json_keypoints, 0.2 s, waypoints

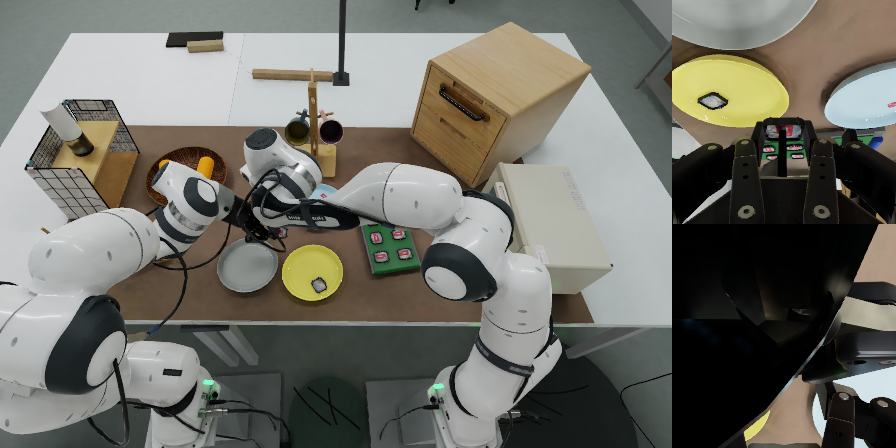R 423 142 131, 1 2 -100, 100 2 1, 53. L 396 147 128, 2 -65 -76, 100 2 2, 37. Camera -156 -12 1037, 53 -2 -85, -1 -100 2
{"right": {"points": [421.7, 139.9, 250.7, 386.4, 141.0, 130.4, 459.2, 142.7, 131.1]}, "left": {"points": [392.7, 225.7, 218.4, 424.1, 148.0, 128.0, 367.2, 146.9, 127.0]}}

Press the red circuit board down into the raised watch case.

{"right": {"points": [398.4, 117.4, 265.7, 361.7, 116.3, 145.9, 433.6, 117.7, 145.5]}, "left": {"points": [389.2, 229.4, 210.4, 400.7, 152.5, 118.4, 380.7, 152.1, 118.5]}}
